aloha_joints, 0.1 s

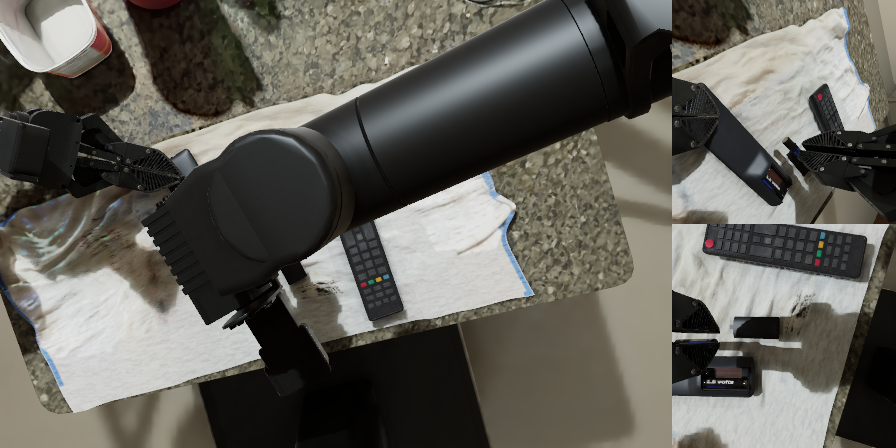R joints -82 -27 111 -121 25 -7 73, 227 6 59, -2 0 -100, -30 95 1, 10. L joints -59 49 -94 -82 26 -18 -59, 328 88 29, -34 -69 -63, -89 46 -2, 2. Camera 254 -94 717, -4 1 -100, -23 -97 0
[-1.035, 0.856, -1.641, -1.434, 0.450, -0.316, -1.021, 0.02, -1.433, -0.466, 1.941, -2.113, 0.436, -0.115, 1.274, 0.09]

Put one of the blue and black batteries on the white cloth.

[-1.033, 0.859, -1.652, -1.434, 0.438, -0.300, -1.022, 0.02, -1.435, -0.486, 1.956, -2.099, 0.475, -0.126, 1.250, 0.03]
